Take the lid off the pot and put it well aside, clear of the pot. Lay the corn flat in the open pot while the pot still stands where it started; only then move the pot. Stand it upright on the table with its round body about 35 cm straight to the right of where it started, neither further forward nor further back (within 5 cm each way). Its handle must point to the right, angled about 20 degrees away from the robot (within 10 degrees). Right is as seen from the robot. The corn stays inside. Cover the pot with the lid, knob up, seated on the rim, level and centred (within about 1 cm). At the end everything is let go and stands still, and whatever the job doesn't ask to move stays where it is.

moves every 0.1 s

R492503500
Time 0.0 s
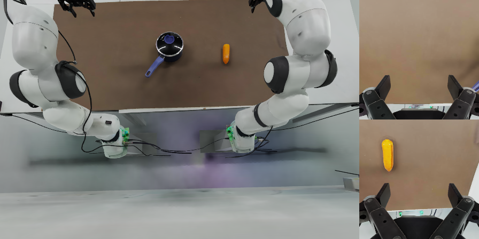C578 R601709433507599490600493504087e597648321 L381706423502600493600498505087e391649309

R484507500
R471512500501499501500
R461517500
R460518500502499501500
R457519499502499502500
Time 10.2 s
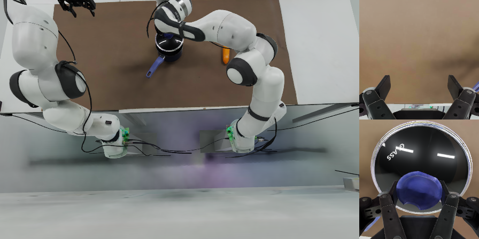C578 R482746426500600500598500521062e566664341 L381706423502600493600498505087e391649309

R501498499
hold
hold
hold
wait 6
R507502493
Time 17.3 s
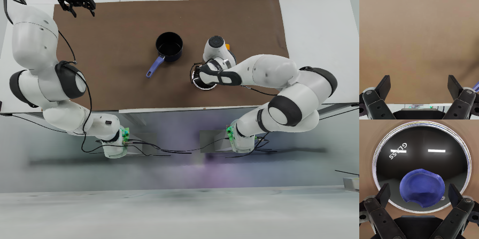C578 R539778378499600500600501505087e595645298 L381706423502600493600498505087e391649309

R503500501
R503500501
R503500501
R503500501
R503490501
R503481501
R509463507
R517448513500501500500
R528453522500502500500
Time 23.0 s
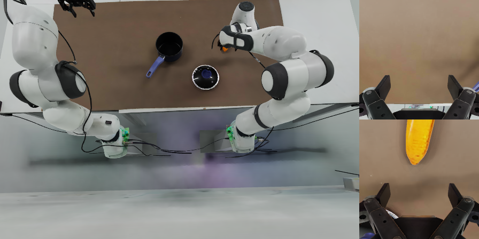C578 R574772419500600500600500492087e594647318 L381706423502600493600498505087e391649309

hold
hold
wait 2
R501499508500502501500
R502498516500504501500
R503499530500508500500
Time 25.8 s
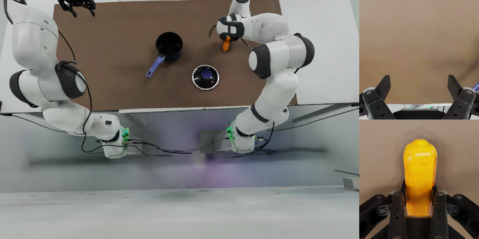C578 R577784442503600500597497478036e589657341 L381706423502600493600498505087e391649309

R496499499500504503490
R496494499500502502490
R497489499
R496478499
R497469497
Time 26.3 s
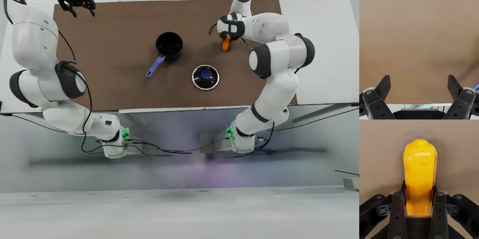C578 R577782443501600501597499476036e589657340 L381706423502600493600498505087e391649309

R497456494
R498447492
R498447491
R499453490
R500468490
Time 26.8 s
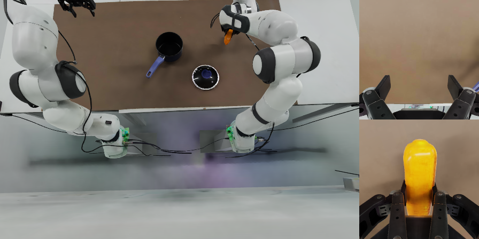C578 R576767443500600501597501476036e591653335 L381706423502600493600498505087e391649309

R501482491
R501492492
R501496492
R501496493
R501496493
R501496493
R501496493
R501496493
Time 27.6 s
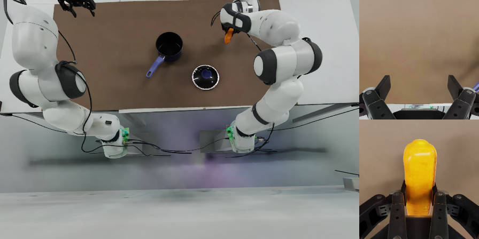C578 R576765443499600500597501475036e591653333 L381706423502600493600498505087e391649309

R501496494
R501495495
R502495496
R502496497
R503498498
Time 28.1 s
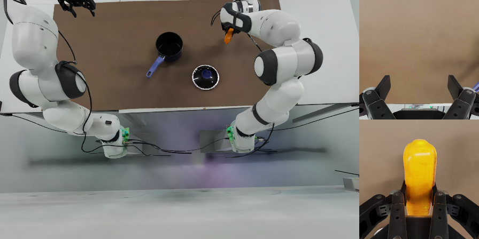C578 R575764442499600500597501475036e592652332 L381706423502600493600498505087e391649309

R502500498
R502500498
R502501498
R503501498
R503501498
R503501498
R502501498
R502501498
R502501498
R502501498
R502501498
R502500498
hold
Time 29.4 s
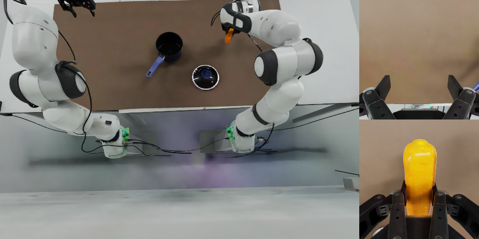C578 R576764441500600499597500475036e592652332 L381706423502600493600498505087e391649309

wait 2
R491498499
R482496498500498500490
R469493497500496500490
R459491496500494500490
R456490496500494500490
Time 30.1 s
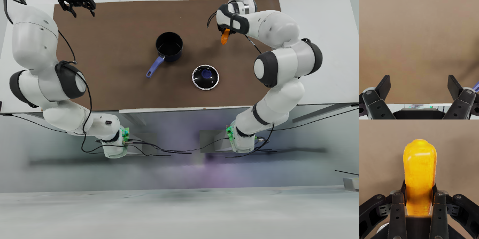C578 R568762439500600500598500479036e591652331 L381706423502600493600498505087e391649309

R453489496500492500490
R453488497500491500490
R452488498500491500490
R465491501500493499490
R464491501500493499490
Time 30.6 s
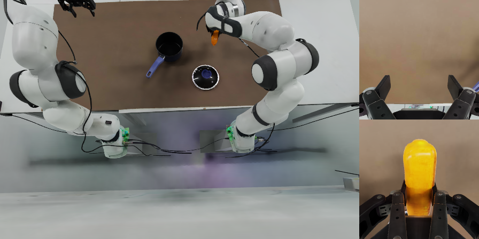C578 R551758436500600501599500489036e588651329 L381706423502600493600498505087e391649309

R462491501499492499490
R455490501499490500490
R463493503499492500490
R461495504499491500490
R459497504499490500490
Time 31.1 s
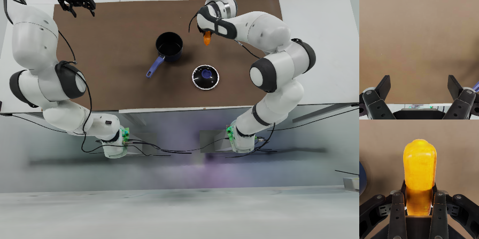C578 R538754433500600501600500499036e586651328 L381706423502600493600498505087e391649309

R453497504499488500490
R461500506499490499490
R459502507499489499490
R457504507498489500490
R450504507498488500490
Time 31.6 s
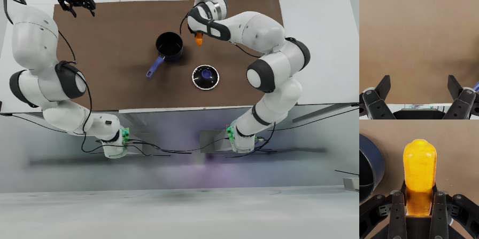C578 R525751430500600501600500509036e582653329 L381706423502600493600498505087e391649309

R459505507498489500490
R457506507499489500490
R455507507499489500490
R450507506498488500490
R458507506498490500490
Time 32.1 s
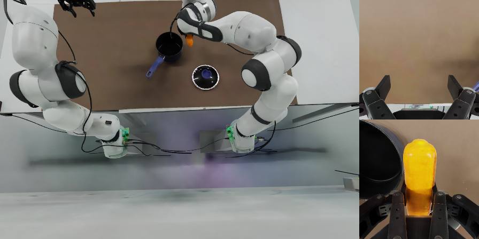C578 R510751428500600501598500520036e578655333 L381706423502600493600498505087e391649309

R456507506498491500490
R454508507499491500490
R448508505499491499490
R457508505498492499490
R456515505498495499490
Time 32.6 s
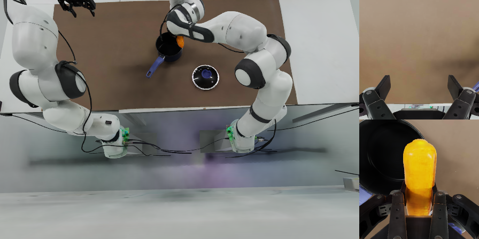C578 R496751426500600501596500528036e572659336 L381706423502600493600498505087e391649309

R455522506498497500490
R452528506
R459540505
R468549506
R477554507
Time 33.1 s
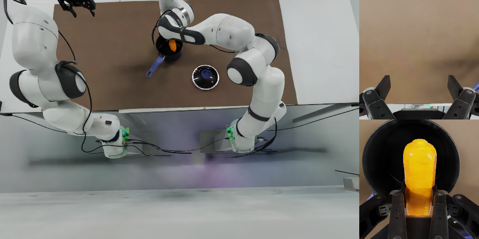C578 R486758425500600500595500530036e567664341 L381706423502600493600498505087e391649309

R483544509
R487540508
R488535507
R489532506
R490531505
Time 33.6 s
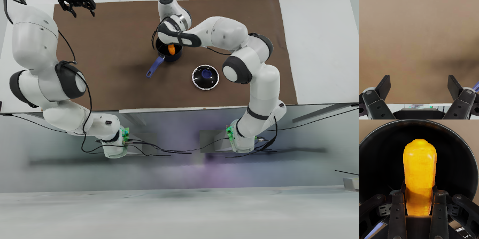C578 R483771426500600499595500530036e564669345 L381706423502600493600498505087e391649309

R491529504
R492527503
R492524503
R493523503
R493522503
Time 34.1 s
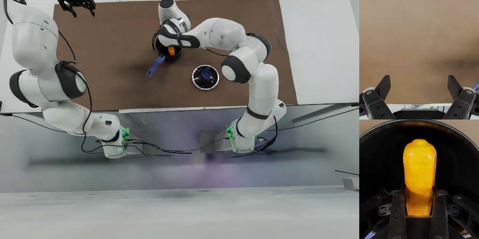C578 R483776426500600499595501530036e563670346 L381706423502600493600498505087e391649309

R493522503
R493521503
R493519503
R493516503
R493514503
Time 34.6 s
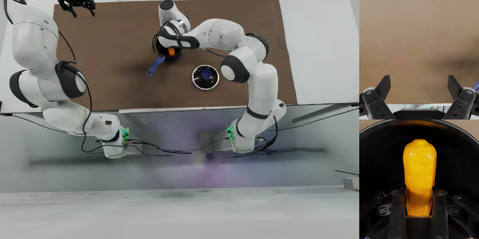C578 R483778426500600499595501530036e562671347 L381706423502600493600498505087e391649309

R493513503
R493513503
R495512503
R497509504
R498504504
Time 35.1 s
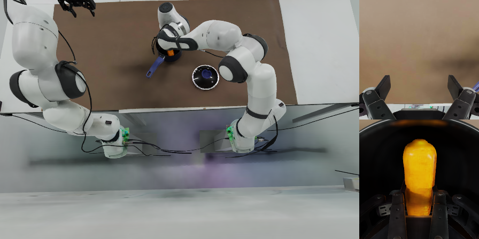C578 R482782426500600499595500530036e561672347 L381706423502600493600498505087e391649309

R499499504
R499498504
R499497504
R499497504
R499497504
R499497504
R499497504
R499498503
R499499502
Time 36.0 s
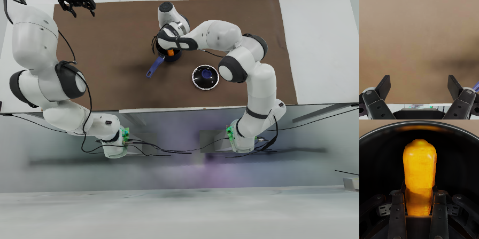C578 R481781427500600500595501530036e561673347 L381706423502600493600498505087e391649309

hold
hold
hold
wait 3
R500501499500500499519
R500500499500500499519
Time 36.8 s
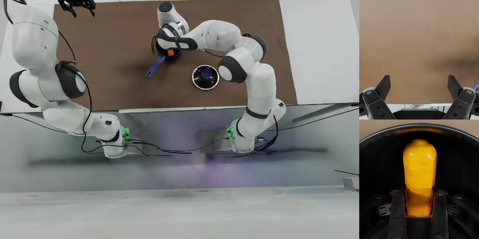C578 R481782427500600500595500530039e560673348 L381706423502600493600498505087e391649309

R501500499500500500519
R501499499500500500513
hold
hold
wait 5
R501490499500503500500
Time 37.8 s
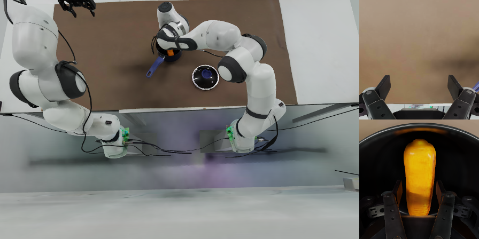C578 R481782427500600500595500530055e560673347 L381706423502600493600498505087e391649309

R501480499500506500500
R501464499500513500500
R502450498500519500500
R501444495499523500500
R499443492499526501500
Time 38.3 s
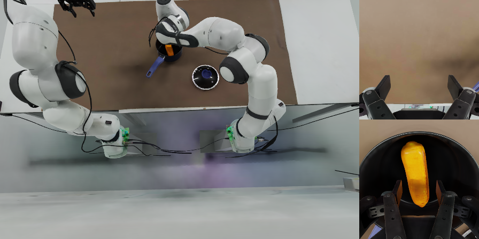C578 R482769429501600501599499511055e561670345 L381706423502600493600498505087e391649309

R493451483499527501525
R487459474498528502525
R481473464498528503524
R477484457498528503511
R478494455497525503500
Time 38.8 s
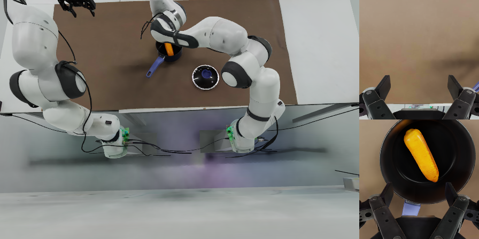C578 R476756421502600503597499476079e561666339 L381706423502600493600498505087e391649309

R482499456497521502500
R488501461497517502500
R491500468497514503500
R494499473498511503500
R495499477498508503500
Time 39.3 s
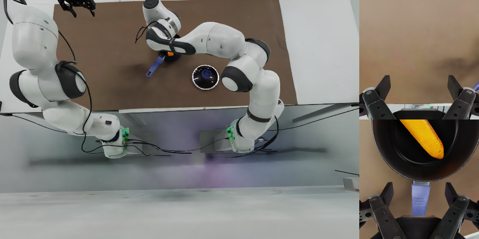C578 R471757410503600502591498458079e560664335 L381706423502600493600498505087e391649309

R496499480498507504500
R496499481498505504500
R496499482498505504500
R496499482498505504500
R495498482498505504500
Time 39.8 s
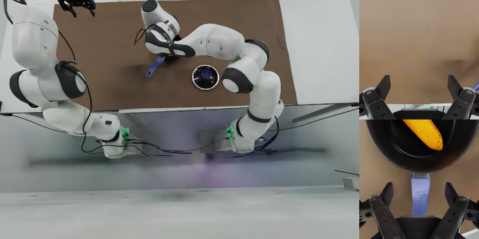C578 R469757407503600501588498453079e560664334 L381706423502600493600498505087e391649309

R496498485498504504500
R498498487498503504500
R499498490498502504500
R500498491498501504500
R499498491499501504500
R499498490499501504500
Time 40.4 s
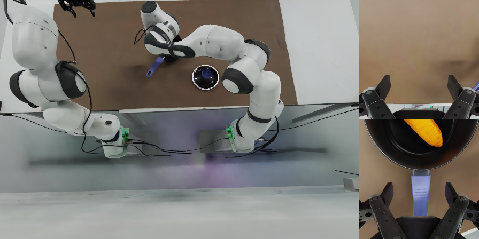C578 R469757406503600501588498452079e560663333 L381706423502600493600498505087e391649309

R499498490498501504500
R500498490498501503500
R500498491498501503500
R500498491498501503500
R500498491498501503500
R500498491498501503500
R500498491498501503500
R500498492499501503500
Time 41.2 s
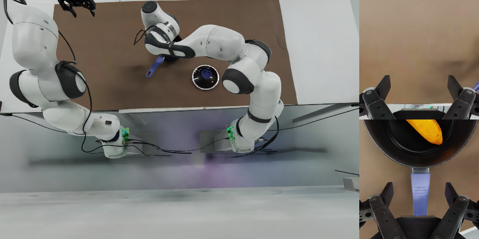C578 R469757404502600500587499451079e560663333 L381706423502600493600498505087e391649309

R500498494
R501499496
R500500498
hold
hold
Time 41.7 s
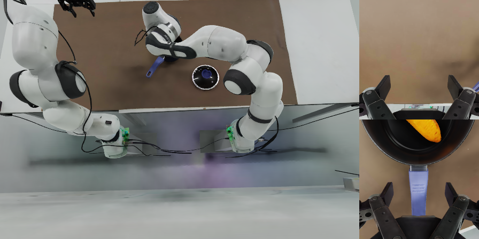C578 R469757403501600500587499451079e561662332 L381706423502600493600498505087e391649309

hold
R498509500
R498517501
R498524501
R497526502
R496525503
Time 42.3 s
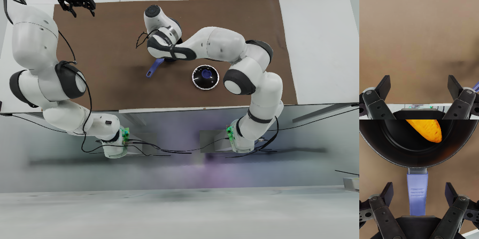C578 R470761403500600500587500451079e561662332 L381706423502600493600498505087e391649309

R494523504
R494519504
R494516504
R494515504
R495515504
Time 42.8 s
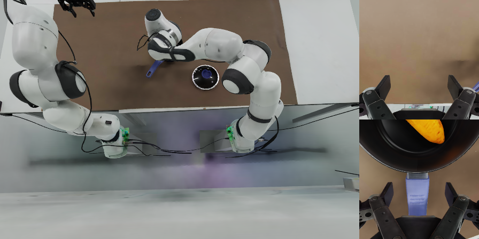C578 R469766403500600500587500451079e560663333 L381706423502600493600498505087e391649309

R495515504
R495515504
R495512504500499500460
R494509504500499500460
R495507503500499500460
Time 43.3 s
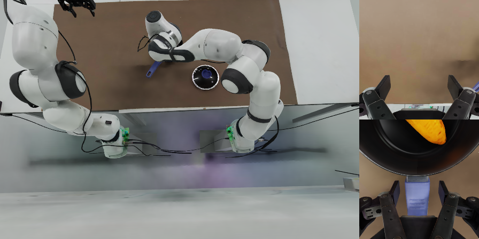C578 R469769403500600500587500451053e559664334 L381706423502600493600498505087e391649309

R495506503500499500460
R495506504500499500460
R496507503499500499460
R496507503499500499461
R496507503499500499461
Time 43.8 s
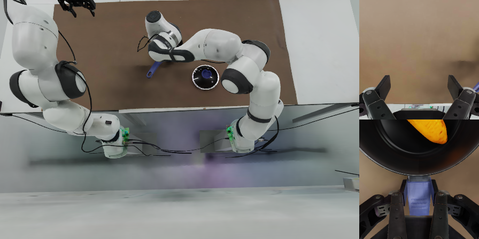C578 R469769403499600500587501451038e559664334 L381706423502600493600498505087e391649309

R496507503
R496507503
R496507503
R496507503
R497507503
R497507503
R497507503
R497507503
R497507503
R497507503
R497507503
R497507503
R497499503
R497491503
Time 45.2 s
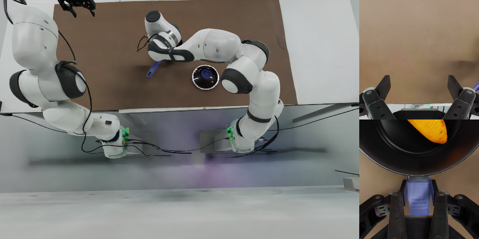C578 R469769403500600500587500451038e559664334 L381706423502600493600498505087e391649309

R503474505500496500490
R508458507500491500490
R522455512500486501490
R534456515501482501490
R542461515501481502490
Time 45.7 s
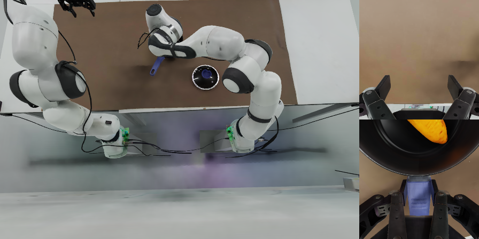C578 R473763407501600499592499462038e561663334 L381706423502600493600498505087e391649309

R548470514500479501490
R552477511500477501490
R544481506500481501490
R544483505501479502490
R544482506501477502490
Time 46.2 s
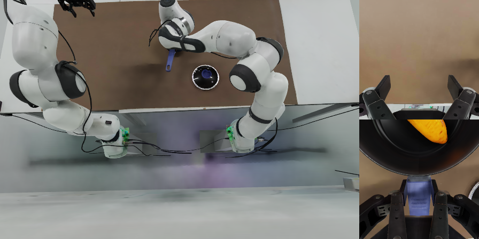C578 R487760413502600498598498483038e567659333 L381706423502600493600498505087e391649309

R534482504502481503490
R536482506502480503490
R538482507503477503490
R542482509503473503490
R545482511503472503490
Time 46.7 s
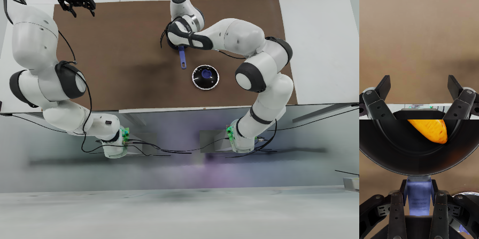C578 R500761417502600497599498510038e573656332 L381706423502600493600498505087e391649309

R546482511502471503490
R545482510502471503490
R543482510503471503490
R542482509503471503490
R541482509503471503490
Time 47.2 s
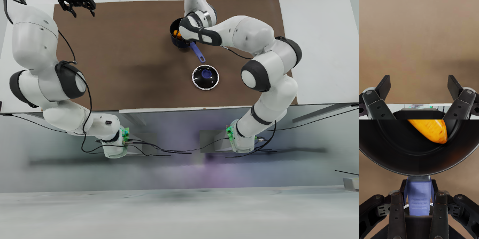C578 R518761424502600497588499547038e578654331 L381706423502600493600498505087e391649309

R541482509503471503490
R541482509503471503490
R541482509503471503490
R540482509503471503490
R540482509503471503490
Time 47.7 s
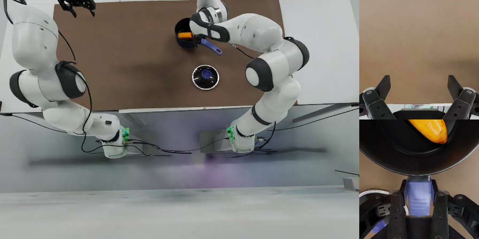C578 R531760429503600497568500573038e582653330 L381706423502600493600498505087e391649309

R540482509503471503490
R540482509503471503490
R540482509503471503490
R540483510503471503490
R541483510503471503490
